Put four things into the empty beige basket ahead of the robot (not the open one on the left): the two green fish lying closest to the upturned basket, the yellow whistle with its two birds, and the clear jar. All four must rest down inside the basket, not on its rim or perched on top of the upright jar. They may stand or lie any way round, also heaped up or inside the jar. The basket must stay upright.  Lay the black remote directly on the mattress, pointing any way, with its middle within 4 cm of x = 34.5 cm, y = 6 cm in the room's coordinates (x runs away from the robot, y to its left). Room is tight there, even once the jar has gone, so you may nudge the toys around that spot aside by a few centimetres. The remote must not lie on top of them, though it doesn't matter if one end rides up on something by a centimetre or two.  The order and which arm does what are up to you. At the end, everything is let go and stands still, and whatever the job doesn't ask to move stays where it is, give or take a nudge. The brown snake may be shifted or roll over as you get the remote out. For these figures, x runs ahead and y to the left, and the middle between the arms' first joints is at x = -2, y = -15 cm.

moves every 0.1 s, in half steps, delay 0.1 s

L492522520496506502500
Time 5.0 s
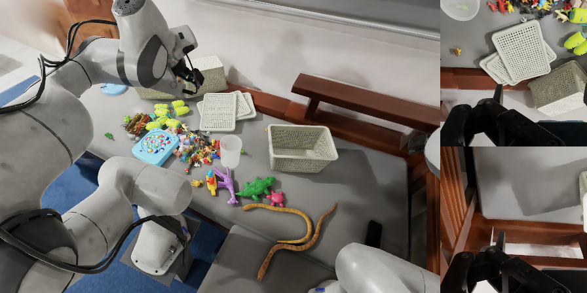C551 R640625347519589542408502538088e567578217 L473618418518586547408499539087e429577274

L486544539494510505500
L479562556491514509500
L475572571489518510500
L477574579490520512500
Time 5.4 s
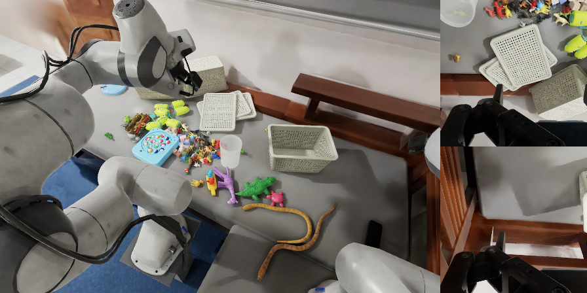C551 R640625347519589542408502538088e567578217 L470625422518589543410498543087e429573279

L480572580489520510500
L481568583490520512495
L482564585490520512495
L481562586490522512500
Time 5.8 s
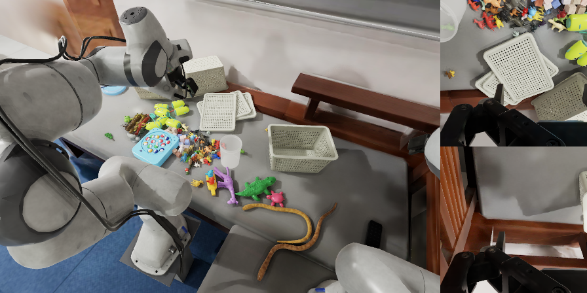C551 R640625347519589542408502538088e567578217 L466637431518591536414497551082e430564291

L481564586488522513500
L480566589488522513500
L478566590490520512500
L478568590490520512500
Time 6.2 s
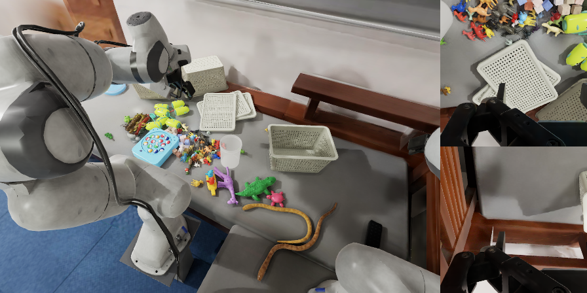C551 R640625347519589542408502538088e567578217 L463647440517594529419496559082e433556307

L478568590490520512500
L480568589490520512500
L481568590490520512494
L481570590490520512494
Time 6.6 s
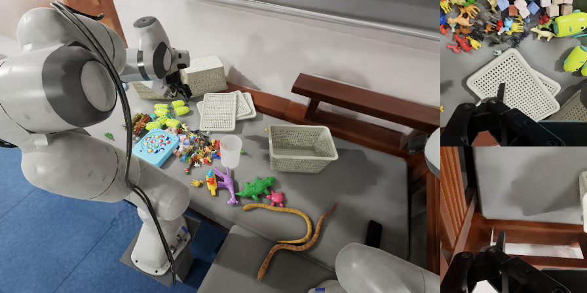C551 R640625347519589542408502538088e567578217 L459657449514597522425496566081e437552325

L481570590490520512500
L479570591490520512500
L477572592490520512500
L476570590491520513500
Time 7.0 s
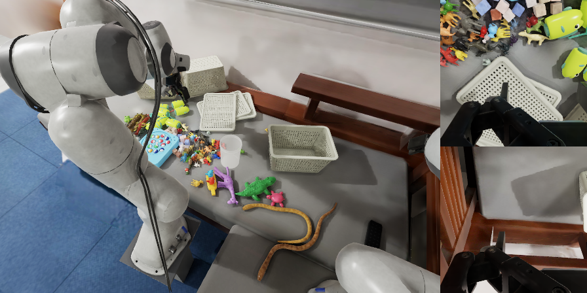C551 R640625347519589542408502538088e567578217 L455667459512598515431497573076e446552342

L475572589491520513500
L477572588488520513500
L476572586488520513500
L474572582488520511494
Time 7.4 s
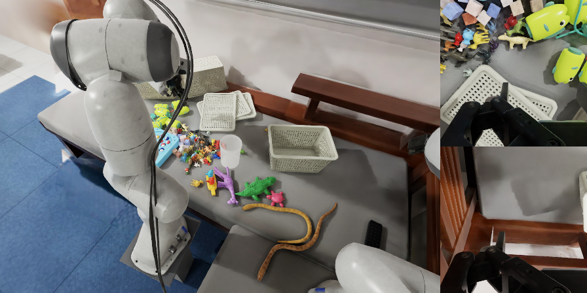C551 R640625347519589542408502538088e567578217 L452678469508599511438496578076e456556358

L474568578488520511494
L479562569488518508500
L483552560489516505500
L491534545490512503500
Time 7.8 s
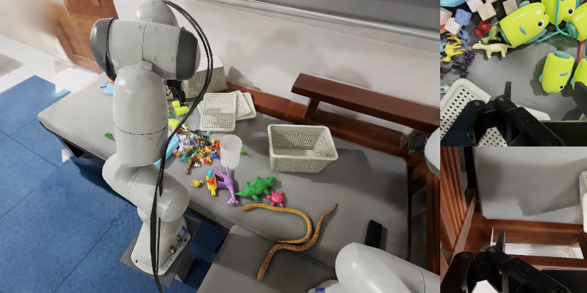C551 R640625347519589542408502538088e567578217 L448687478502600506444497583070e464563371

L495526538492510502500
L498518532494510501500
L499516530495508498500
L499514525495508498500
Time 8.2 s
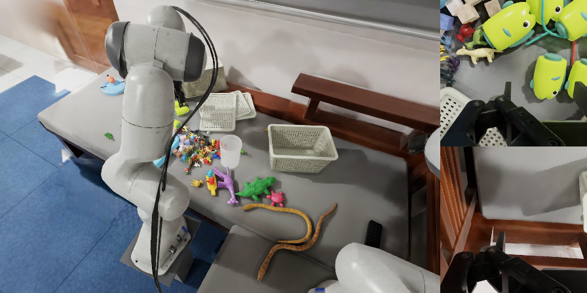C551 R640625347519589542408502538088e567578217 L446691482500600503448497585070e466568377

L500514522495506498500
L502514521495506498500
L502514521495506498500
L502514521495508498500
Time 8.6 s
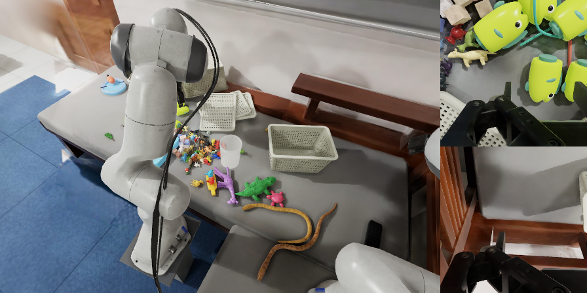C551 R640625347519589542408502538088e567578217 L446694484499600501449498586070e467570380

L503508519496506497500
L505504513496504497500
L507500510498504496500
L508498507497504495500
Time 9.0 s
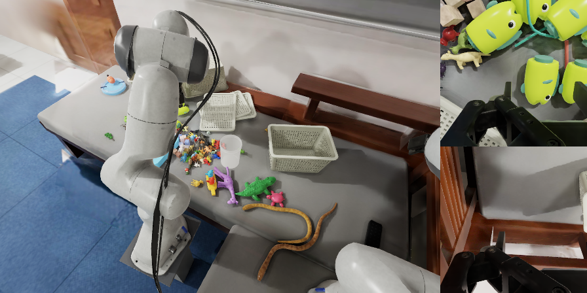C551 R640625347519589542408502538088e567578217 L445695486498600501450498587070e467572382

L507498505497504495500
L507496505497502495500
L507498505
L509498504
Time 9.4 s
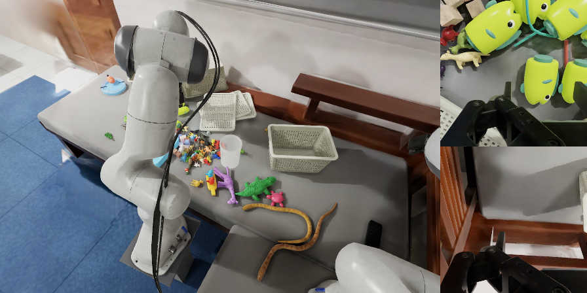C551 R640625347519589542408502538088e567578217 L445695486498600501450499587070e467572383

L509498504
L509498504
L507498505
L507498505
L504498504
L504498504
L505498502
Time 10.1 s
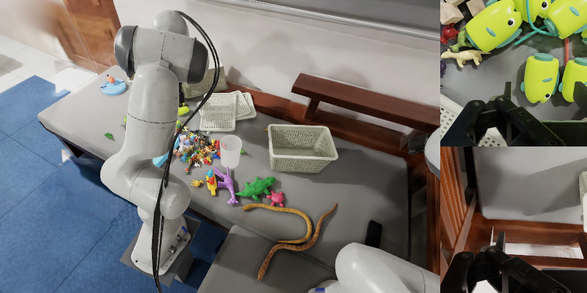C551 R640625347519589542408502538088e567578217 L445695486499600500450499587070e467572383

L505498502
L505498502
L504498503
L504498503
L504498503
L504500503
L504500503
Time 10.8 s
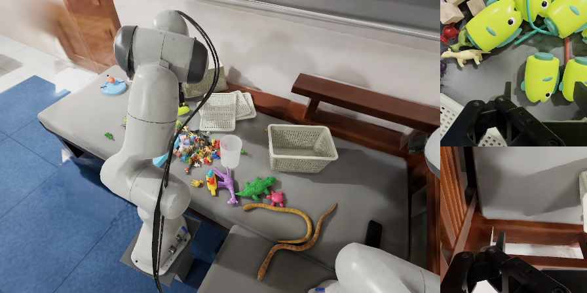C551 R640625347519589542408502538088e567578217 L446695486500600500451500587070e467572383

hold
hold
hold
L498530501500498500500
L496560502500494500500
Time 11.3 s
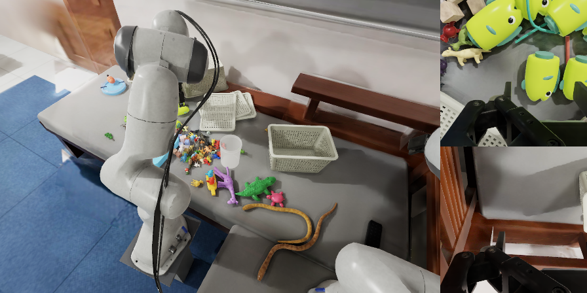C551 R640625347519589542408502538088e567578217 L446695486500600500451501587070e467573384

L494582501500492500500
L492594506502494504500
L491596509504496504500
L495578512506498504500
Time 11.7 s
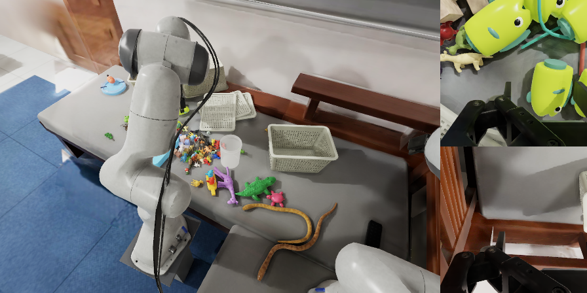C551 R640625347519589542408502538088e567578217 L446707484501600497448503585070e467577388

L496560513506500504500
L496534513505500502500
L496514513505500502500
L496498513505500502460
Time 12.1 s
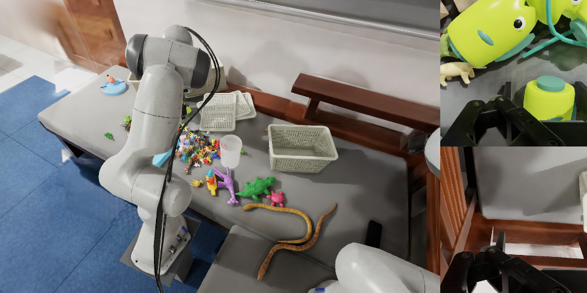C551 R640625347519589542408502538088e567578217 L446716484501600497448503585070e468581392

L495490512505500502460
L496490509505500502460
L496492506505500502460
L496494502505500502460
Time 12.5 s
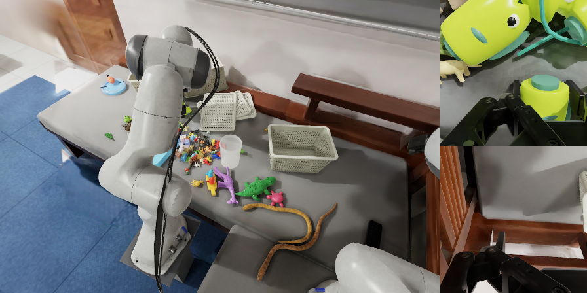C551 R640625347519589542408502538088e567578217 L446715486501600498448503585053e468582392

L496494502505500502460
L497464499505500502460
L497436495
L498412492
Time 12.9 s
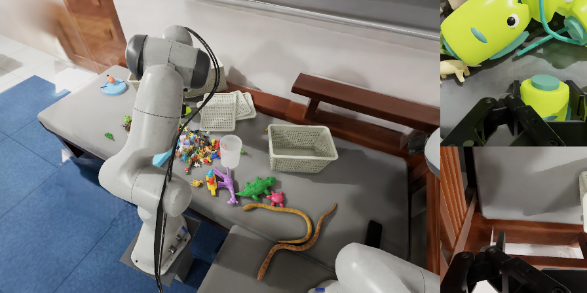C551 R640625347519589542408502538088e567578217 L446714486501600498448502585053e467581391

L496398484
L496418475
L499446471
L500472469
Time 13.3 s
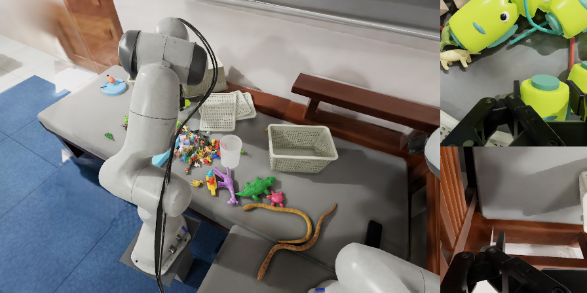C551 R640625347519589542408502538088e567578217 L445702488503600501449501586053e466577388

L499488471498498505490
L498492474496498506490
L497490477498496505490
L496488479499496507490
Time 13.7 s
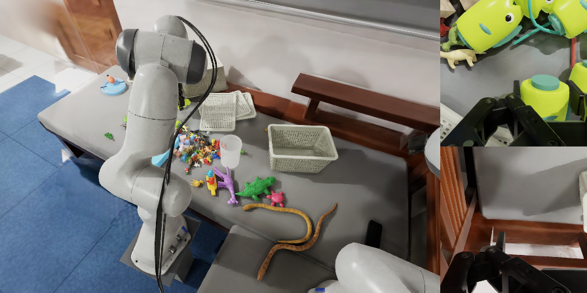C551 R640625347519589542408502538088e567578217 L446702487503600500449501586053e465575387

L496488479499496507490
L496488479499496507490
L496488479499496507490
L496488479499496507490
L495488480498496505490
L495488480498496505490
L495488480500496504490
L495488482500496504490
L495488482500496504490
L512448470500496504490
L526406458500496504490
L550396443497488504490
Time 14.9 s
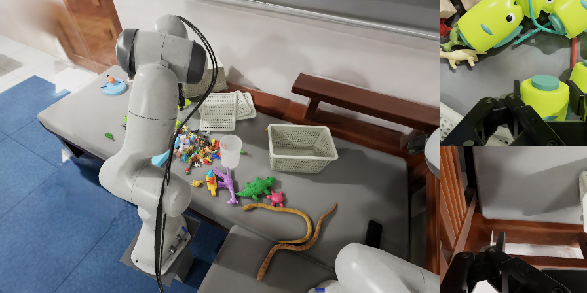C551 R640625347519589542408502538088e567578217 L447700486502600500450501586053e466573384

L566400431496480502490
L556432434496480502490
L559458430496476500490
L561476431494472501490
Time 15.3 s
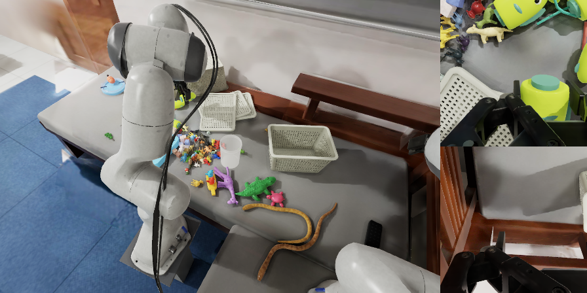C551 R640625347519589542408502538088e567578217 L457688481504600499444503582053e466567377

L570480429493468499490
L577478430493468499490
L580476428493466499490
L580474428495466498490
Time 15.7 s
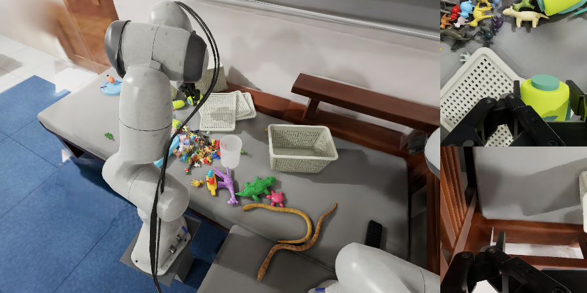C551 R640625347519589542408502538088e567578217 L468686475506600495433507574053e467564372

L580474428495466498490
L582476427495466498490
L582476427495466498490
L583476429494466496490
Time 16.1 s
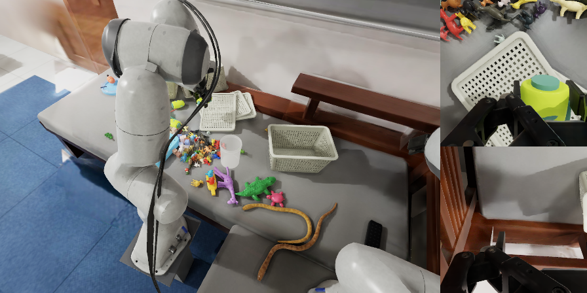C551 R640625347519589542408502538088e567578217 L481684468509599493423511562053e468562367

L583476429494466496490
L581476430494466496490
L584478431494464496490
L586478430493464495490
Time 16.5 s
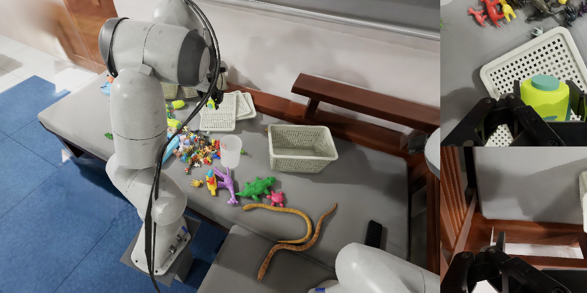C551 R640625347519589542408502538088e567578217 L494682461511599492415514550053e468559363

L586478430493464495490
L587478432495464494490
L585478433495464494490
L583478434495464494490
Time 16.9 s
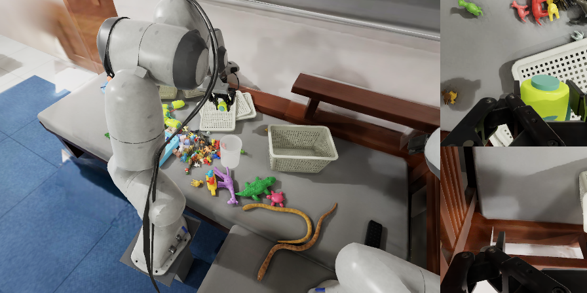C551 R640625347519589542408502538088e567578217 L507679454515598490408518536053e469558359

L584480435495464494490
L583480438497464495490
L584482440497464495490
L585482442497464495490
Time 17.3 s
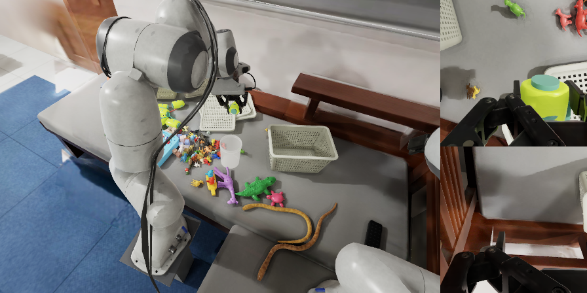C551 R640625347519589542408502538088e567578217 L520677446519597488405521521053e469557356

L583482442499462494490
L582484445499462494490
L582484445499462494490
L582482445499462494490
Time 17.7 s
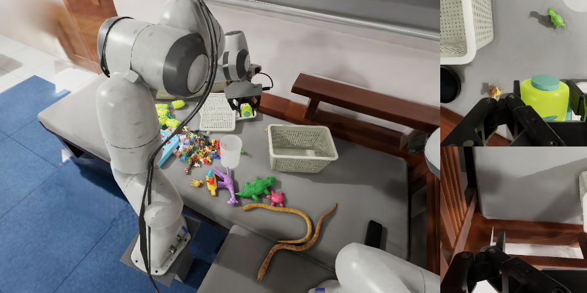C551 R640625347519589542408502538088e567578217 L534675439523597488403524506053e470556353

L580482446499464494490
L580482446499464494490
L580482446499462494490
L579484447499462494490
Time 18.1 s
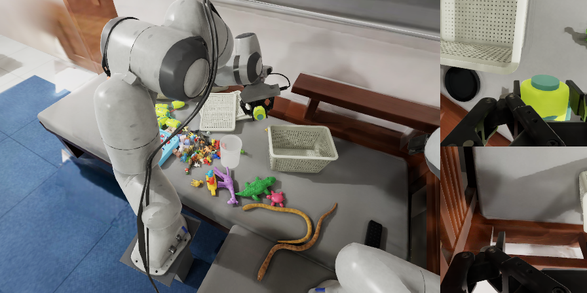C551 R640625347519589542408502538088e567578217 L547672433527596489404526491053e471556351

L580484446499462494490
L581484448499462494490
L579482449497462495490
L580482451497462495490
